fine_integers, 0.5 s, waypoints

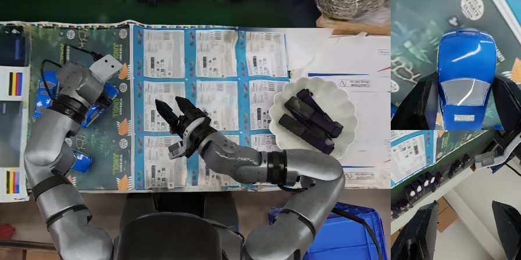R 288 22 168, 69 59 -43, -23 73 64, 52. L 322 196 43, -1 -8 -100, -65 -76 7, 48. Camera 143 3 872, 12 -5 -99, 0 -100 5
28808,2236,16765,774,21425,9232,5153,32161,19573,4284,28776,-10542,212,4766

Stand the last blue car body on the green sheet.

28802,2186,16727,698,21432,9259,5236,31814,21074,3857,29388,-10931,-277,412
